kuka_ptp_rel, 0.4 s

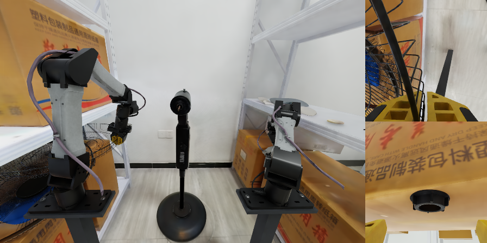R joints -35 160 121 -44 32 -106, 382 -680 647, -21 -49 -84, 93 -36 -2, 80. L joints -11 103 68 -61 -14 -13, 293 296 810, -4 26 -96, 2 -97 -26, 3. Camera -308 -4 1127, 95 -3 -32, -3 -100 2

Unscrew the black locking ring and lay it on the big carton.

L: PTP_REL {A1 9.40, A2 -4.02, A3 -5.57, A4 3.31, A5 -0.37, A6 5.70}
L: GRIP(0.0)
